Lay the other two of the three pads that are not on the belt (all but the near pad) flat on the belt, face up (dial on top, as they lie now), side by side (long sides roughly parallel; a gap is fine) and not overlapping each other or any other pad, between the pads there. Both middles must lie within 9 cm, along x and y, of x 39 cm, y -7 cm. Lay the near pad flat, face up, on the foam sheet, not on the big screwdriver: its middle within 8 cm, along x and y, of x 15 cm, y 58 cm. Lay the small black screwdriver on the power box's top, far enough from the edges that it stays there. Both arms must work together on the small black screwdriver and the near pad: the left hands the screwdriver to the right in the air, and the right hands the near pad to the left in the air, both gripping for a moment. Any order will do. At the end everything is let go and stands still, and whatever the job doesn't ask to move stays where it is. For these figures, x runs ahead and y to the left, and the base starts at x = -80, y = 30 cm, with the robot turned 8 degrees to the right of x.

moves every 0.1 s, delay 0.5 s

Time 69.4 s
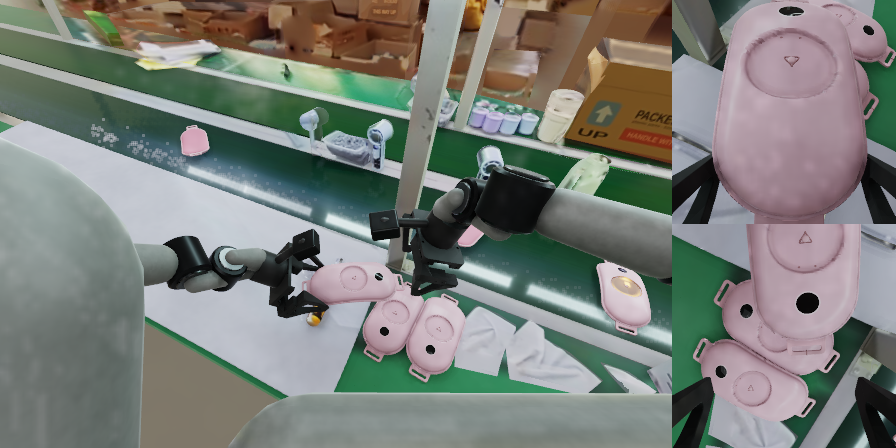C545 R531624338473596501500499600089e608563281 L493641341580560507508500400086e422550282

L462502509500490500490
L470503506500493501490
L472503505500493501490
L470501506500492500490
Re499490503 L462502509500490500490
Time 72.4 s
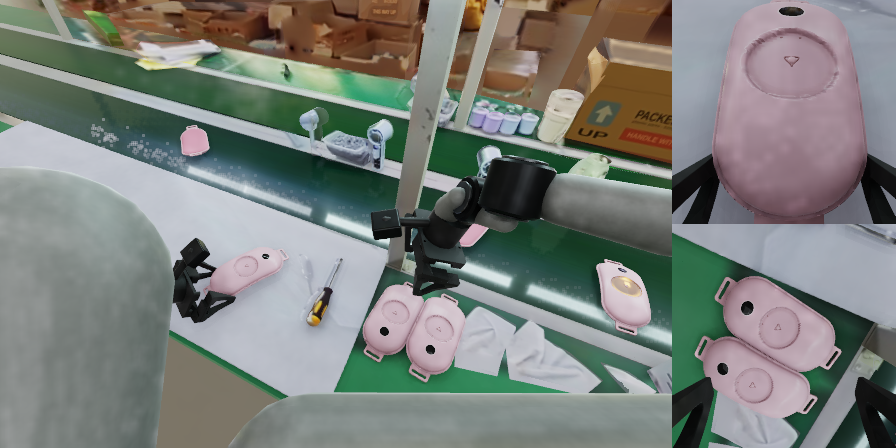C545 R532624337474597501501499600089e607554283 L439658354565560547558500419086e418563275

hold
L499501498
hold
hold
hold
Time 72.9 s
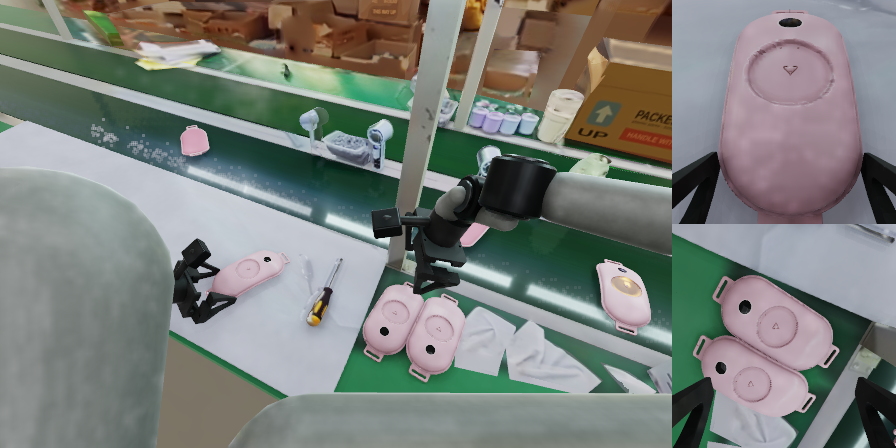C545 R533624338474597501502499600089e607554283 L439659355565560546558500419089e418563275

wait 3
R498504497500493496500 L494488496
R495508493500487493500 L489477493
R493506494501485492500 L483467492
R492503497502486493500 L479458497
R494502498501490495500 L483460503
R495503497501490495500 L488460504
R495504496502489495500 L495458503
R495504495501489495500 L495457505
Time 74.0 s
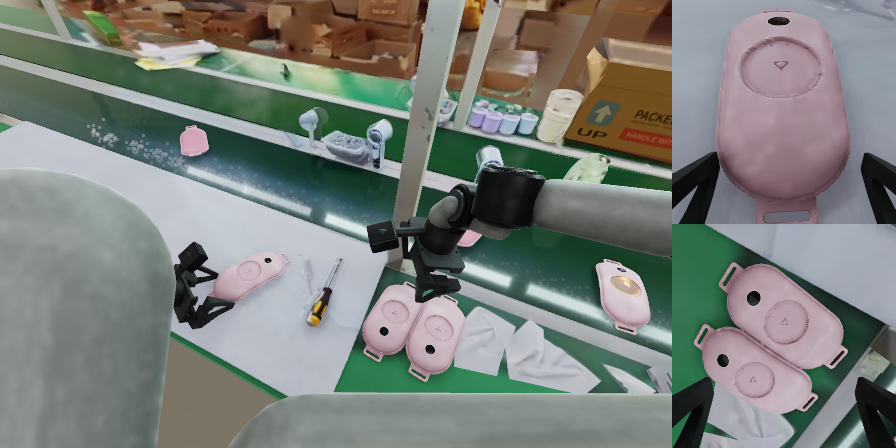C545 R532628335482598498488500599089e605552285 L438655349566561545557498418089e416559273

R494504495502487494500 L493471506
R493506495503485492500 L495486504
R492507494503484492500 L499494502
R492506495504484493500 L500494503
R492506495505484493500 L500494504
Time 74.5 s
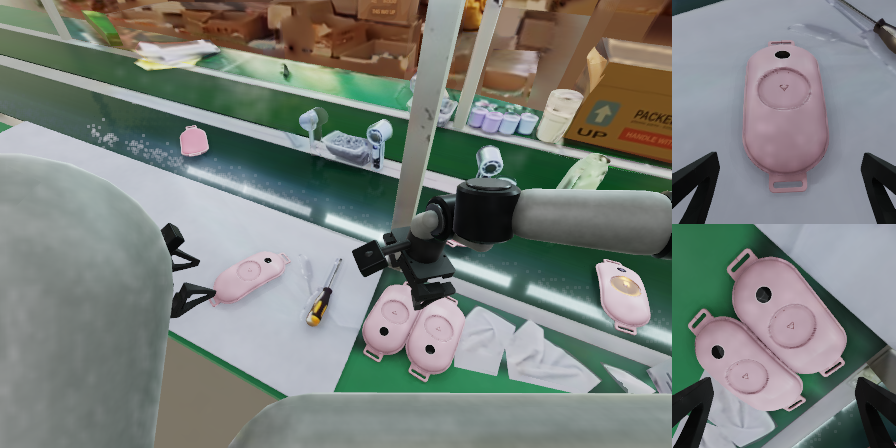C545 R530631333492600498469499595089e601550289 L434638349565560546558500418089e413547268

R492507494505484493500 L500496502
R492507495505483493500 L500497501
R492507495505484493500
R492507495506484494500
R491507494506484494500
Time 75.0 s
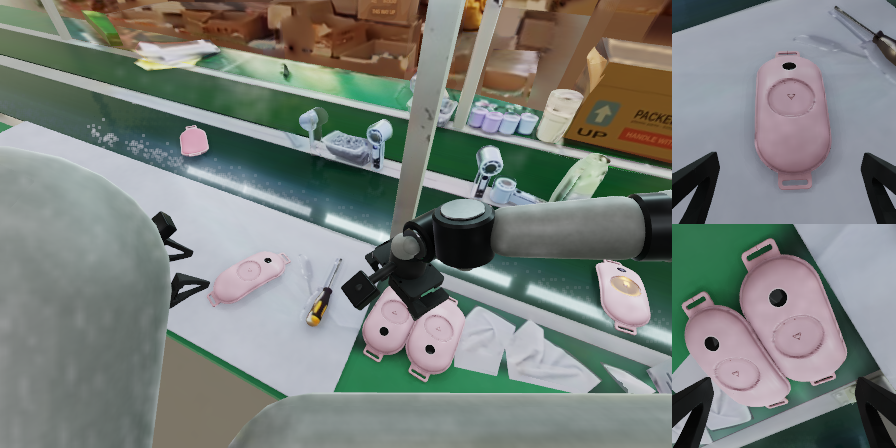C545 R527636330505600504444499583089e596548293 L433635350565560546558500419089e412543267

R494509497505489496500
R495509500503494499500
R496508501502496500500
R496508498501497500500
R496507498501497500500
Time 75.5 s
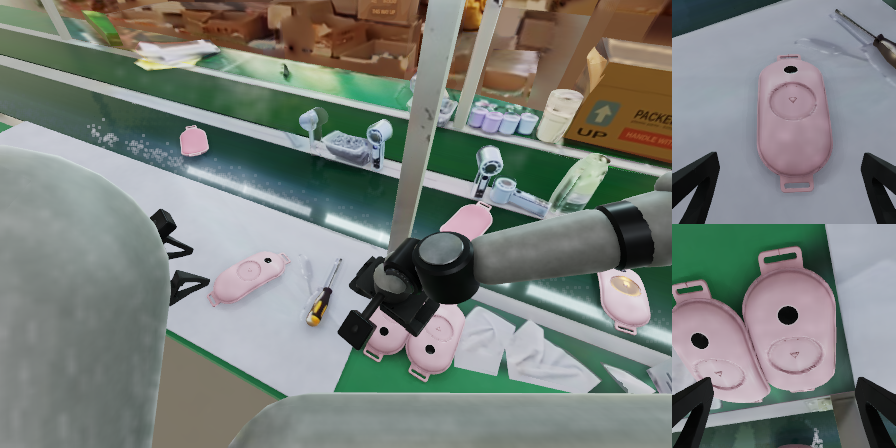C545 R524641327514598516423501564089e591547296 L433635350565560547558500419089e412543267

R496507499501497500500
R497507499
R496507498501498500500
R497504498
R497501498
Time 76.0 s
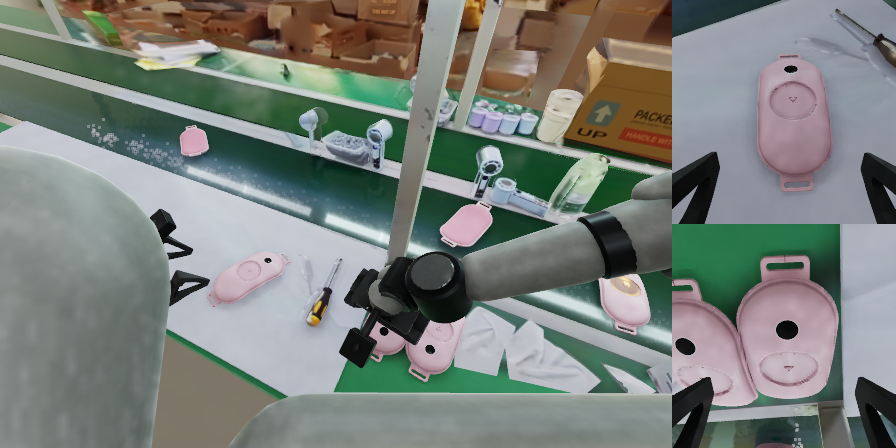C545 R523645327515597520419500558089e588548297 L433635350565560547558500419089e412543267

R497499500
R497499500
R497499500
R497499500
R498499500
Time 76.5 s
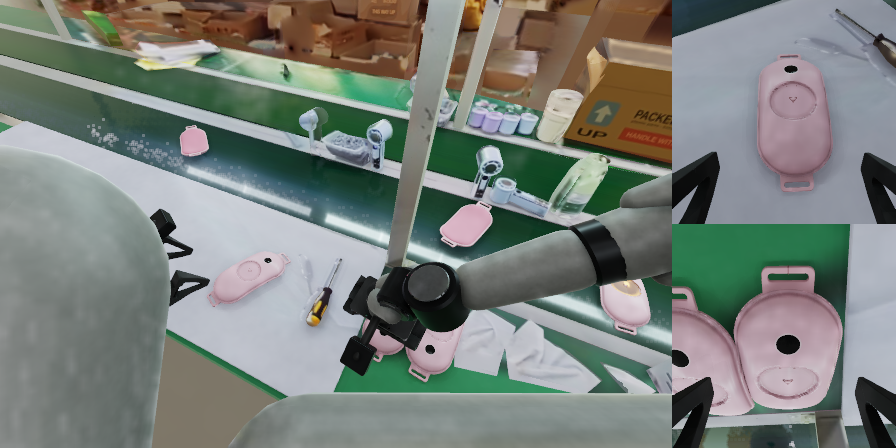C545 R523648326515596522417500556089e587550298 L433635350565560547558500419089e412543267

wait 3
R499510500
R498518499
R499520497
R499516497
R499512499
R500510499
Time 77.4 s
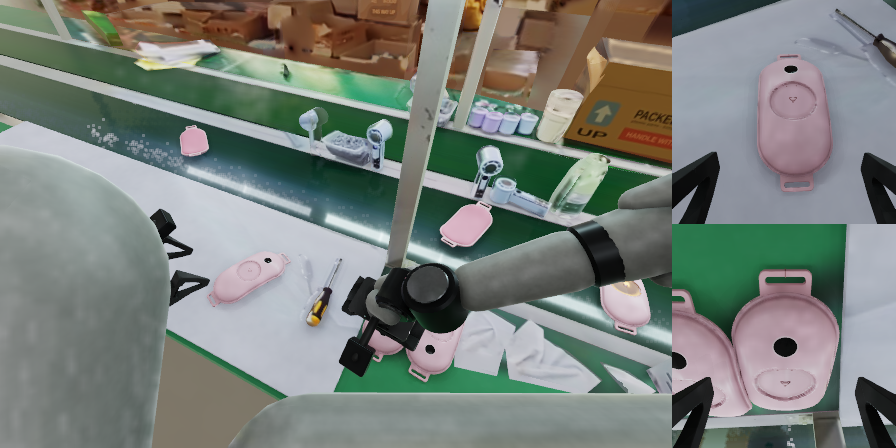C545 R522649326514596522417499555089e587551298 L433635350565560547558500419089e412543267

R500507499
R501507499
R501507499
R501508499
R500507499
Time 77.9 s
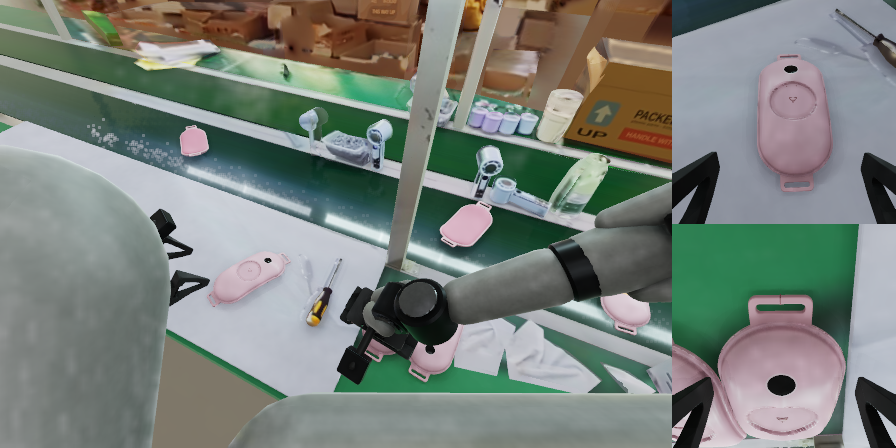C545 R522656326514596522417500556089e585556298 L433635350565560547558500419089e412543267

R501505499
R500503499
R500501499499500499475
R501500499500500499475
R501500499500500499478
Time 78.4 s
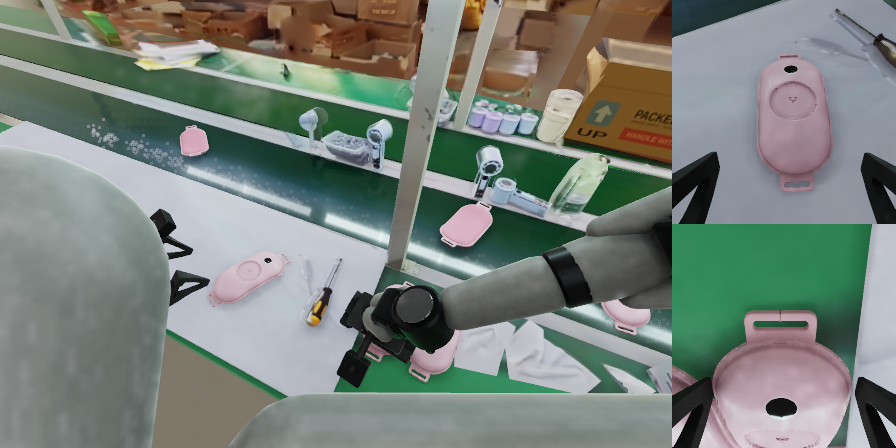C545 R522660326515596522417500556089e584559298 L433635350565560547558500419089e412543267

R501500498499499499478
R501500498499499500478
hold
hold
hold
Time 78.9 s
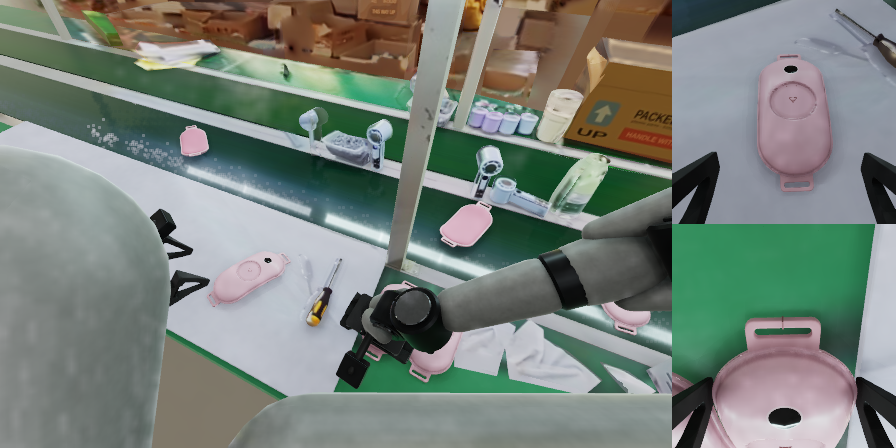C545 R521661326514596522417499556087e584559298 L433635350565560547558500419089e412543267

hold
R501486499
R500472499
R508459504500502500490
R517454510
R530469516502503499490
R535485519502503500490
R537495516501503500490
R537496517501504500490
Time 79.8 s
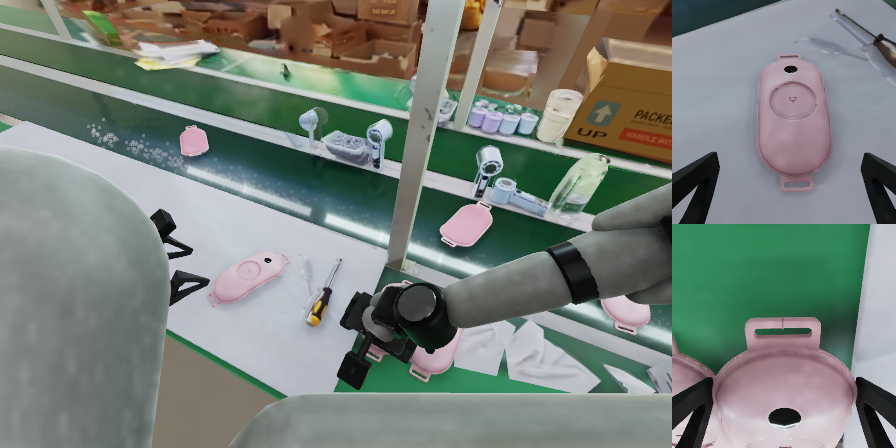C545 R521655324514597521416501555087e586556298 L433635350565560547558500419089e412543267

R535494520502504501490
R537495520503503501490
R538496519502503500490
R538496519502503500490
R536494520503503500490
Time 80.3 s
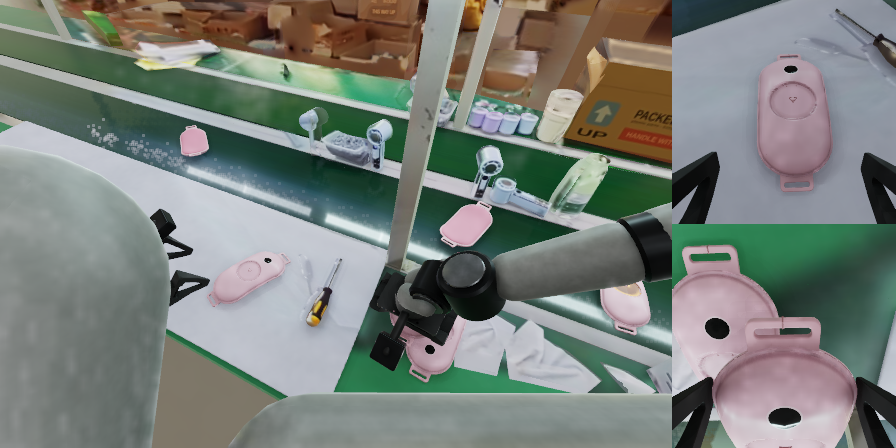C545 R536647328516597519417502556087e595544293 L433635350565560547558500419089e412543267

R536495519502504500490
R536495519502504500490
R536495519502503501490
R537495518502503501490
R538494519503503500490
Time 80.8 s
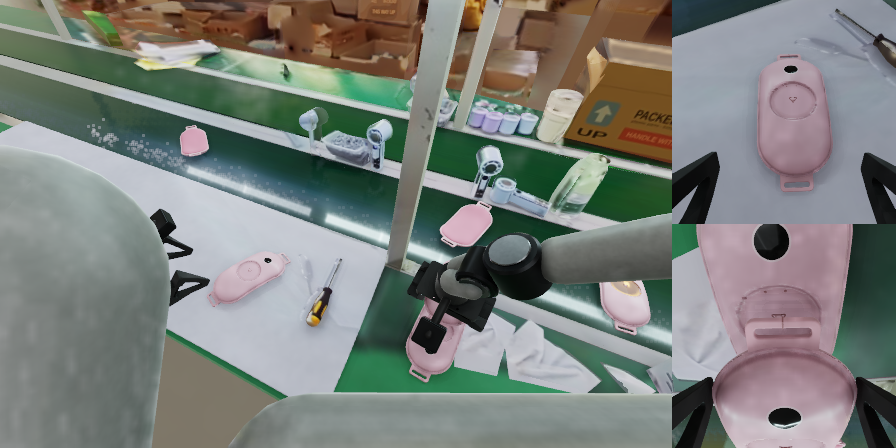C545 R553647333516597519419502558087e602539286 L433635350565560547558500419089e412543267

R537495518502503500490
R536496517502503500490
R537496518502503500490
R536497516502503500490
R537497516502503500490
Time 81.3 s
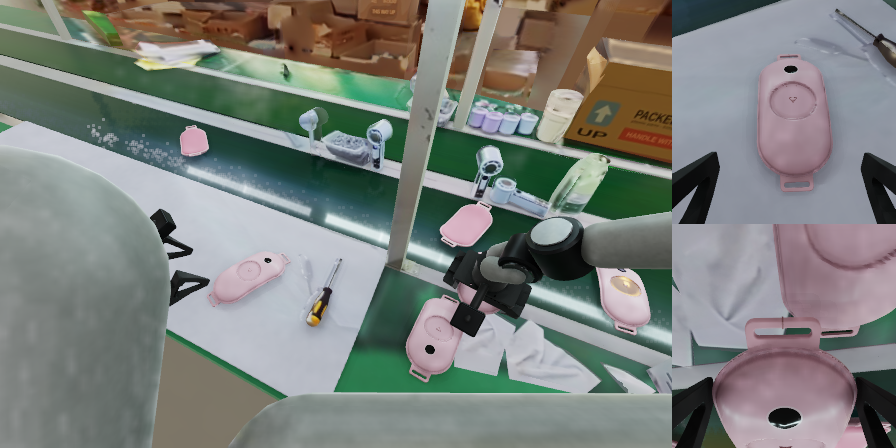C545 R571647339516597519421502561087e606536282 L433635350565560547558500419089e412543267

R536496516502503501490
R537496517502503500490
R537496517
R536497516
R535497516502502500490
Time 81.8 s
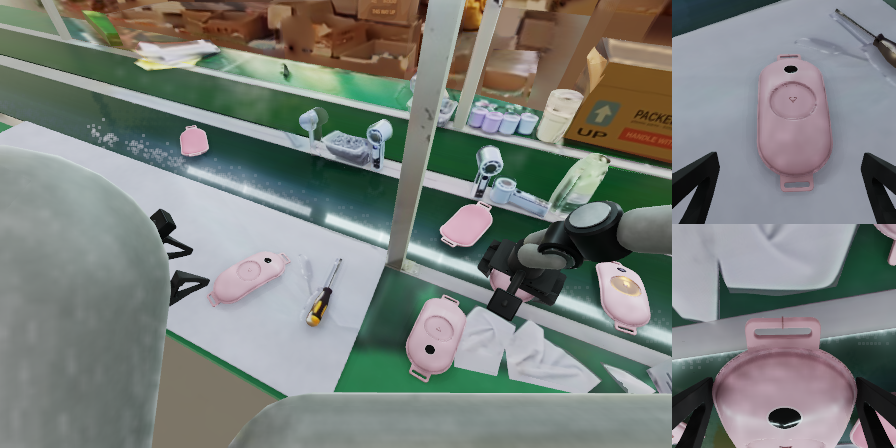C545 R589647346517597518423502564087e607535279 L433635350565560547558500419089e412543267

R534503515502503500490
R529508515
R521510513
R508513509
R500514507
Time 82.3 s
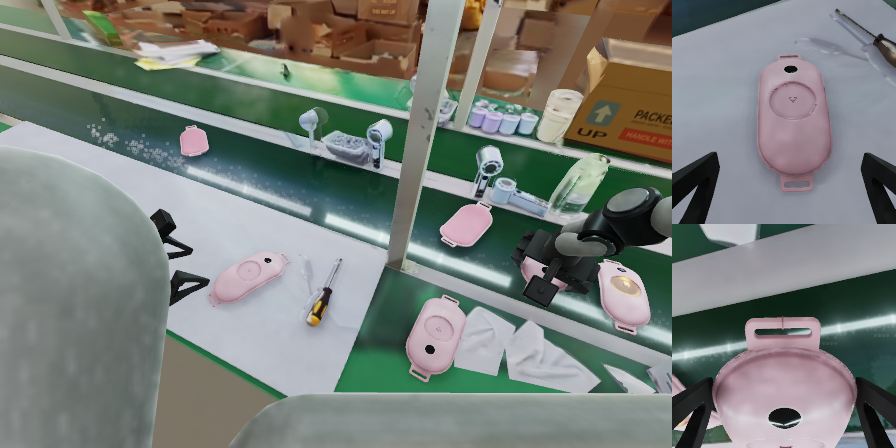C545 R607647351518597518425502566087e608537280 L433635350565560547558500419089e412543267

R495514505
R497510505
R500505506
R501502508
R500502508
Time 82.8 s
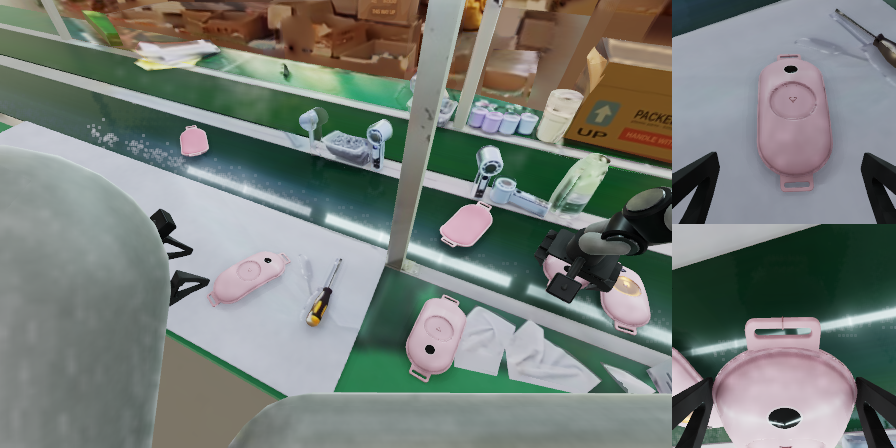C545 R620652355519597518427502568087e607543283 L433635350565560547558500419089e412543267

R499503508
R500504507
R500503507
R500500507
R500498506
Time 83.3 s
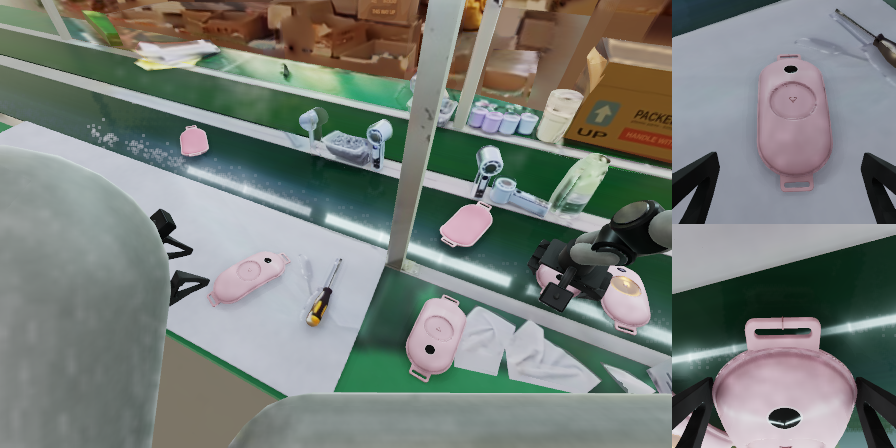C545 R619658354518597517426502567087e605547285 L433635350565560547558500419089e412543267

R499498506502501501514
R500498506
R499498505
R500497505
R499498504
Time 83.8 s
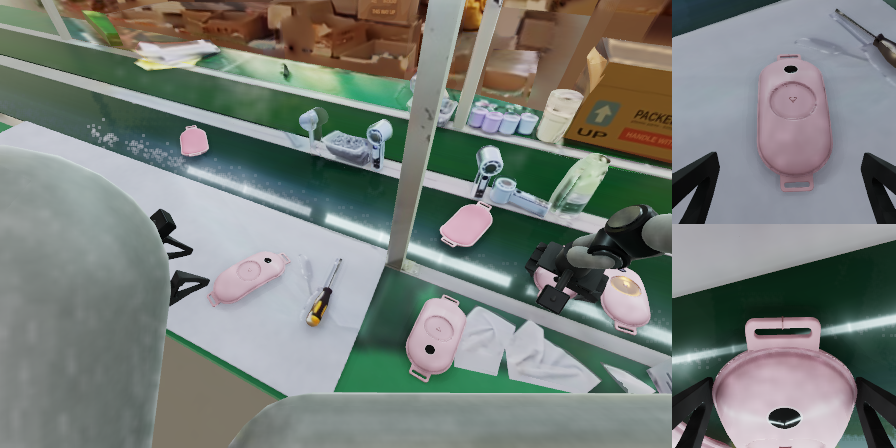C545 R619661355518597517426502567087e604549286 L433635350565560547558500419089e412543267

R500498503
R500499502
hold
hold
hold
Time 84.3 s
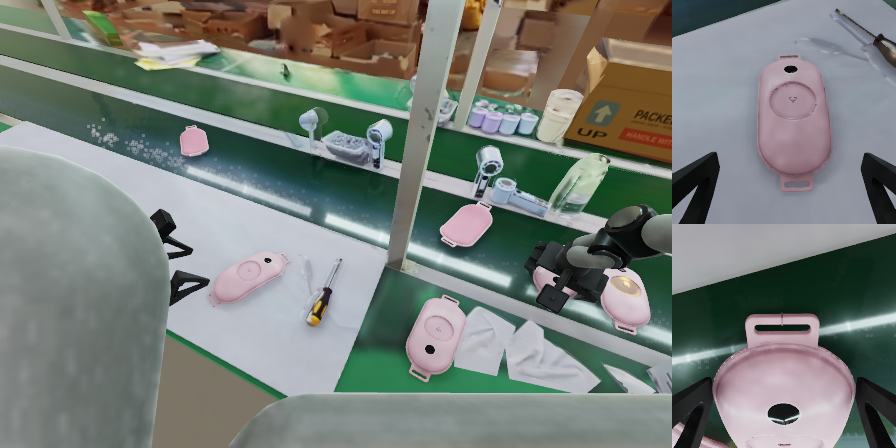C545 R619661355518597518427501568089e604550286 L433635350565560547558500419089e412543267

hold
R498485499
R497472497
R494458495
R497452492
R487467486500500498500
R477482483500498498500
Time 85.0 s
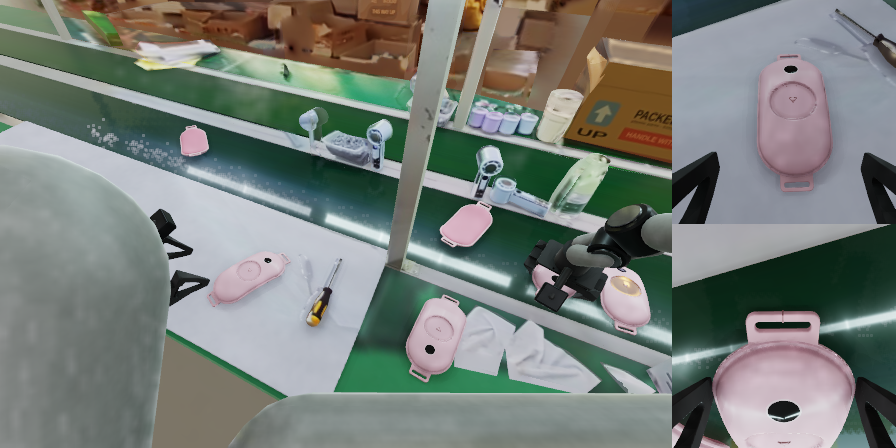C545 R618660356517597519427500568089e605547284 L433635350565560547558500419089e412543267

R473494478498498499500
R471496480498498500500
R474495482499499499500
R473497480499498500500
R471498479
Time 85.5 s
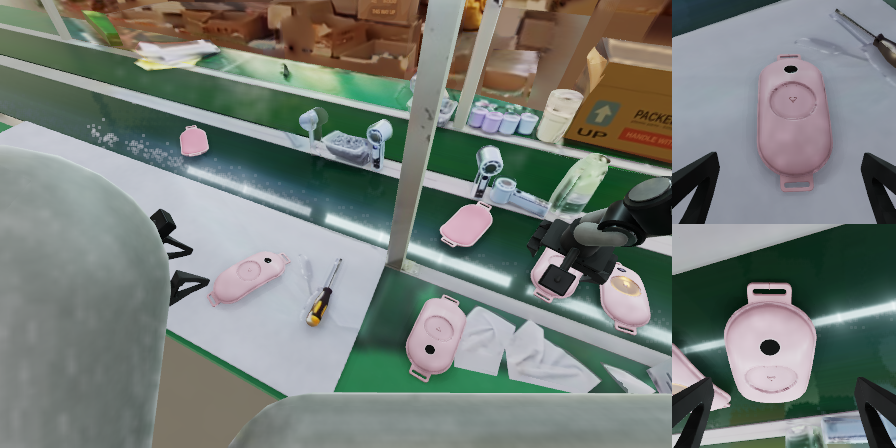C545 R612644354518596521426499567089e609536279 L433635350565560547558500419089e412543267

R472497480499498499500
R472497481
R472498480499498499500
R472498480499497499500
R471498480499497499500
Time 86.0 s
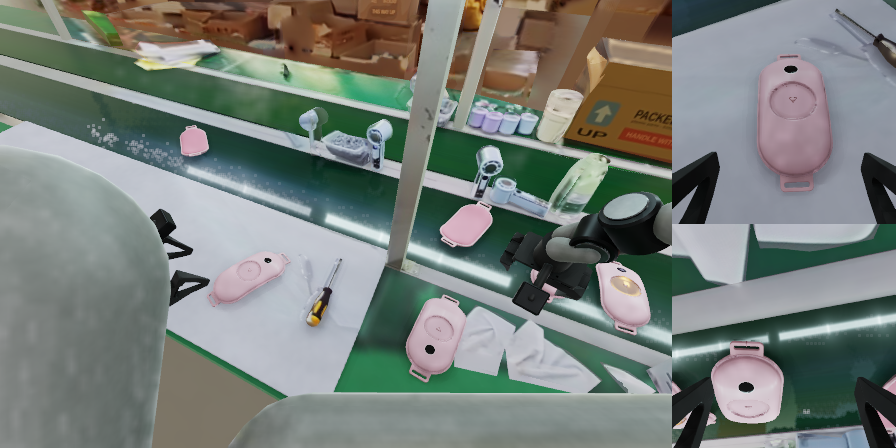C545 R595643345516596521422499563089e610533275 L433635350565560547558500419089e412543267

R470498481499497499500
R468498481499497499500
R467498481499497500500
R467498481499497500500
R468499480498497499500
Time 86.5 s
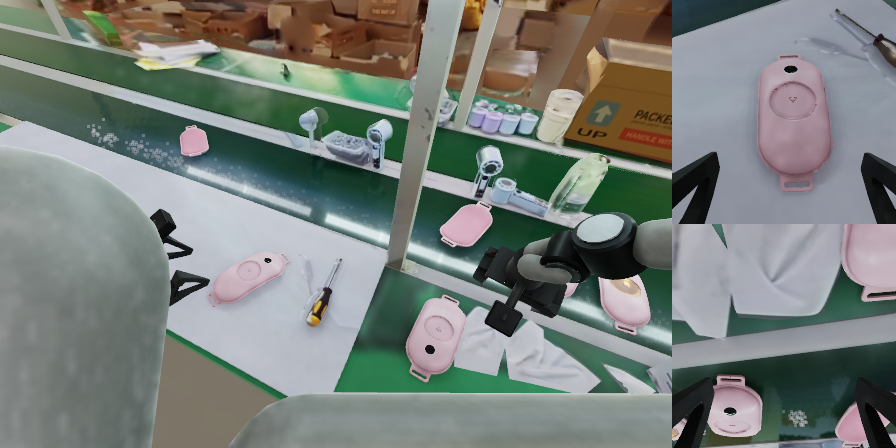C545 R580643337516596522420499560089e610532274 L433635350565560547558500419089e412543267

R467499479498497499500
R467499480499497500500
R469500480499497500500
R473501480498497499500
R479501483498497499500
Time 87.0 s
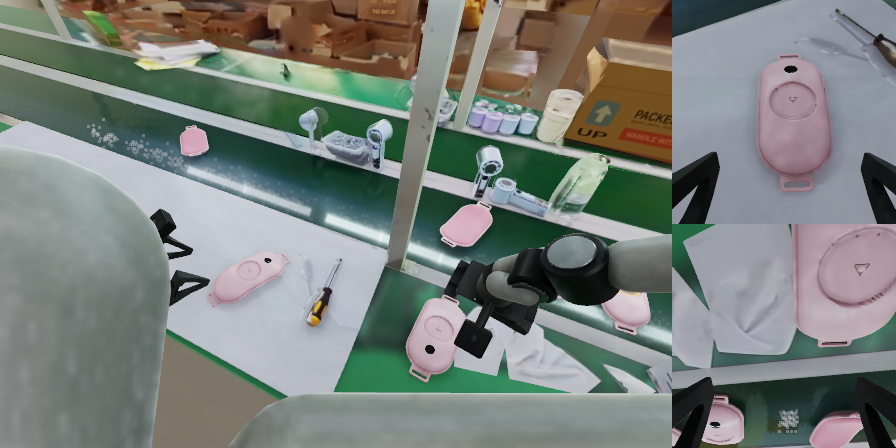C545 R563642329515596523418500557089e608533277 L433635350565560547558500419089e412543267

R485505487
R490509489
R492510489
R494509490
R497508492
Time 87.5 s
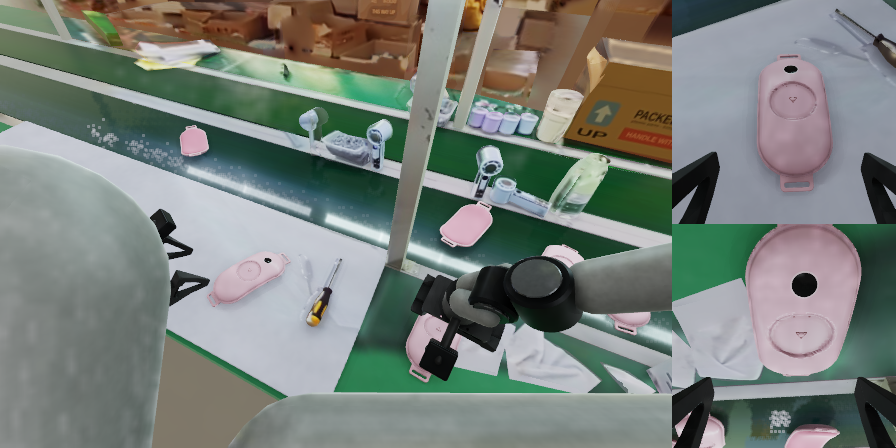C545 R550642323515596524416500554089e605537281 L433635350565560547558500419089e412543267

R498507493498499499500
R498506492
R499506493
R498506493
R500504494
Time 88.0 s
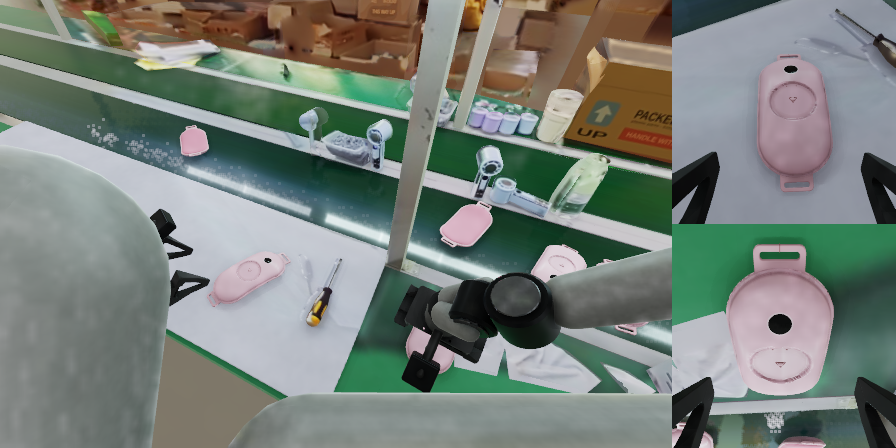C545 R543646320513596524415499552089e603541285 L433635350565560547558500419089e412543267

R502502495
R503502496
R504502495
R504501496
R502500497
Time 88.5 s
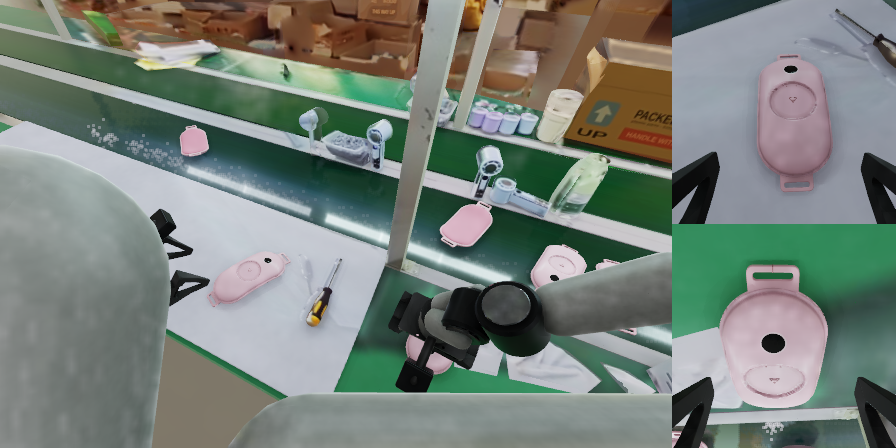C545 R541648319513596523414499552089e602544286 L433635350565560547558500419089e412543267

R501500498
hold
hold
hold
hold
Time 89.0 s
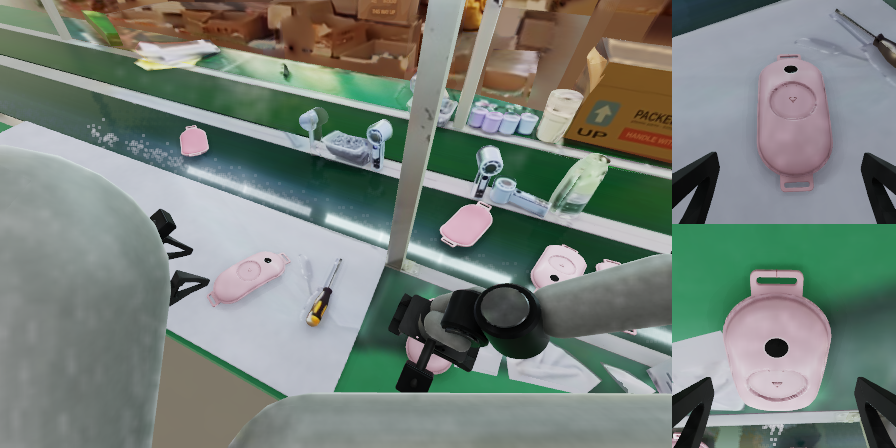C545 R541648318513596523414500552089e601544286 L433635350565560547558500419089e412543267

R501510498
R502519497
R502521496500501500500
R498516499
R497512501
R497510501
R497506502
R497506502
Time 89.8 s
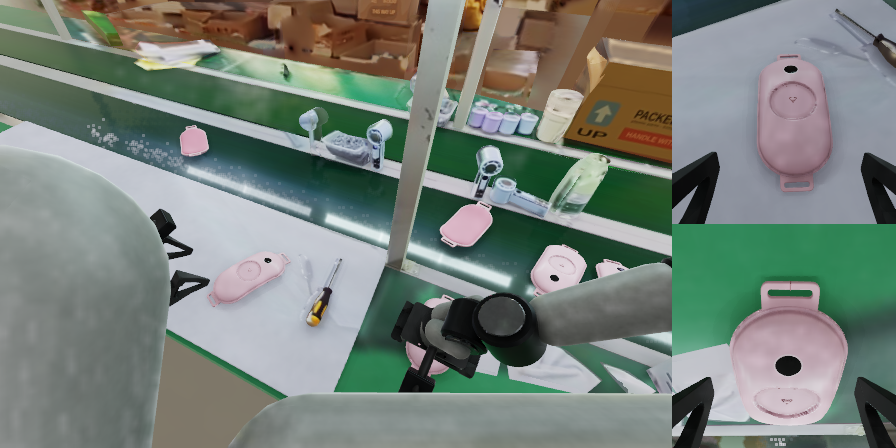C545 R543653316515596522415502552089e601547287 L433635350565560547558500419089e412543267

R498506502
R499507502
R499507503
R499504502
R498501502
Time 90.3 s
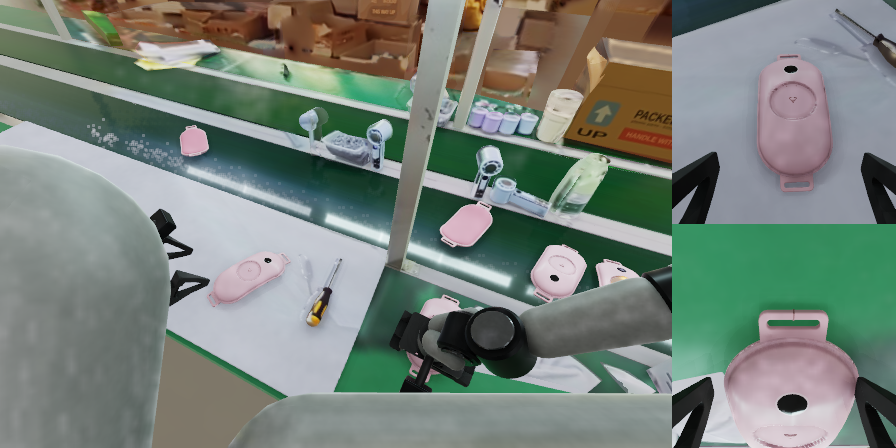C545 R543659316515596522415502552089e600552288 L433635350565560547558500419089e412543267

R497500503
R497500503501500501476
R498501502501500501476
R499501502501500501479
R498500503501500501479
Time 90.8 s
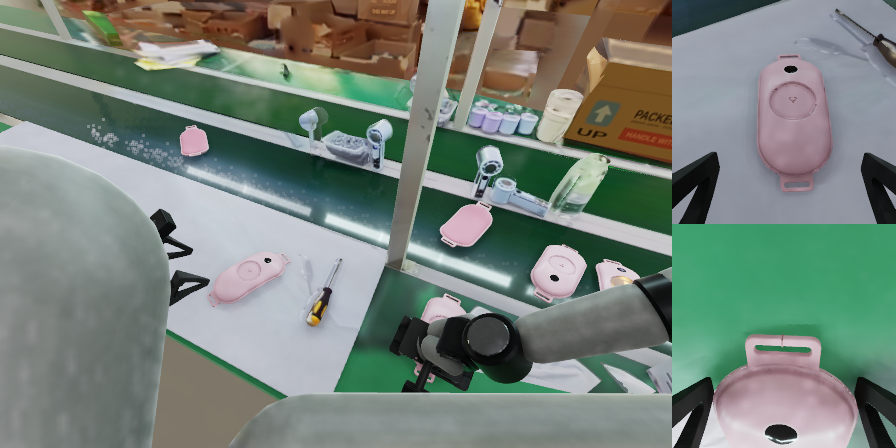C545 R543662315515596521415502552089e599554288 L433635350565560547558500419089e412543267

R498500503501501501479
R498500502
R499500502
R499500502
R499500502
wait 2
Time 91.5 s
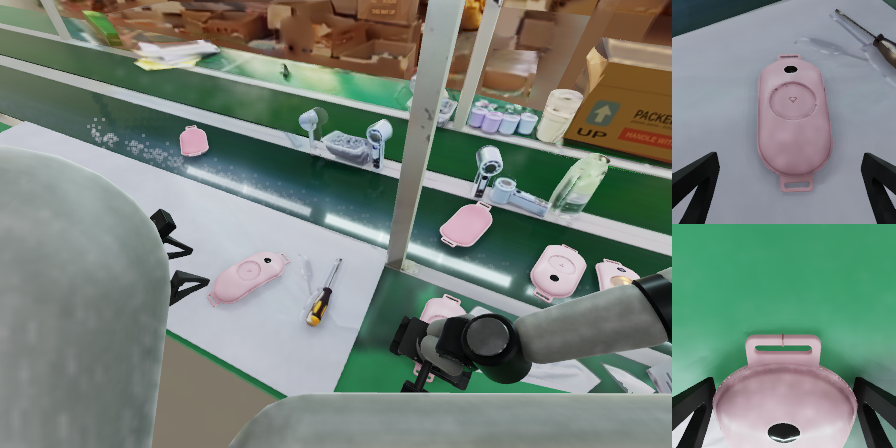C545 R543662315515596522415502553086e599554288 L433635350565560547558500419089e412543267

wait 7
R498486502
R498471502
R504457512501500502490
R516455522501502501490
R526471529501503500490
R525486532502503500490
R526497528
R519498519500502500490
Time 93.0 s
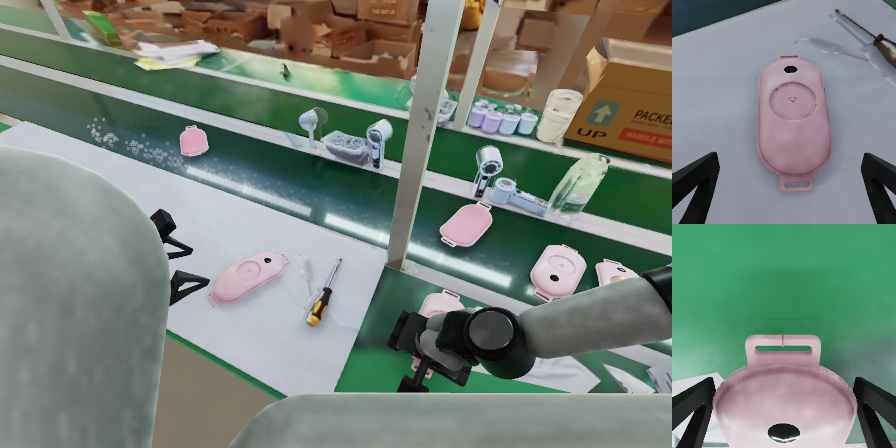C545 R542654316513597522415500552086e601549287 L433635350565560547558500419089e412543267

R518496521501503501490
R520496525
R527496532501503500490
R520497520501503500490
R516496520501502501490
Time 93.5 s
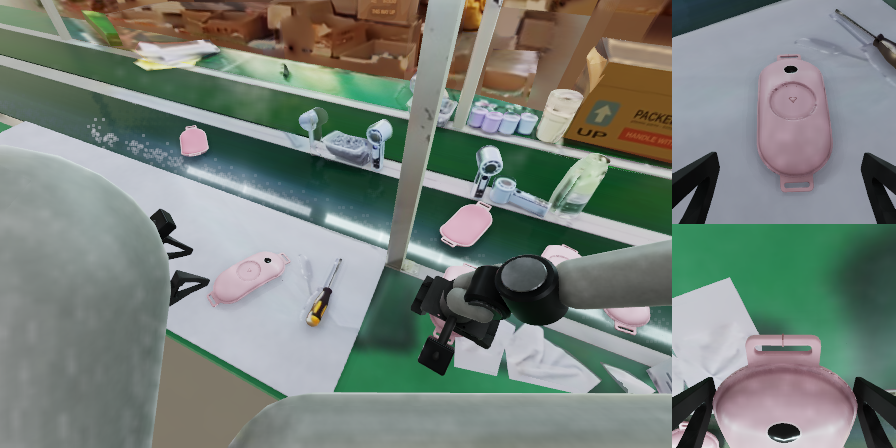C545 R554648328515597521417501556086e605540283 L433635350565560547558500419089e412543267

R519497523500502501490
R527497532501503500490
R516496521
R513497518501501501490
R516498522500502502490
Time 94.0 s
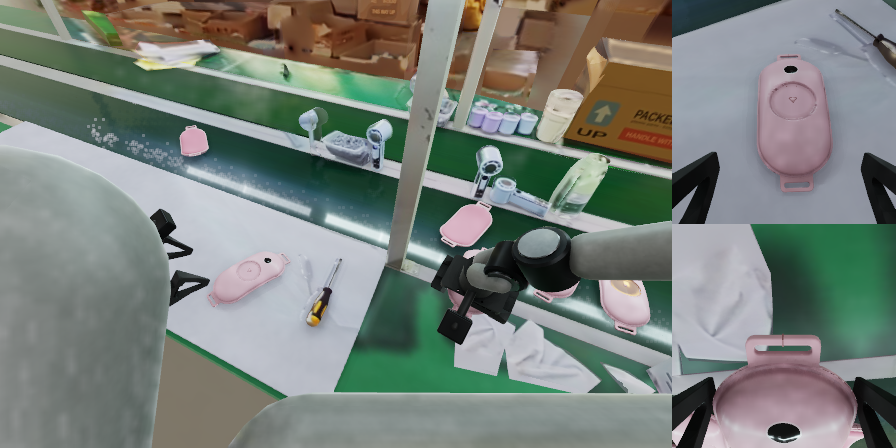C545 R563648337515597521419500558086e605539282 L433635350565560547558500419089e412543267

R525497531501503501490
R515496522
R511498519501501502490
R513499523500501502490
R522497531501503501490
